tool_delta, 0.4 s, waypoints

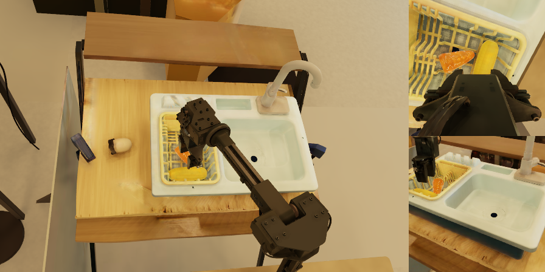R 88 687 319, 6 99 -15, 39 -16 -91, 37. Camera 770, 16 87 47, 98 -18 0

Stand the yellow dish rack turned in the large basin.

R513473484509503443501
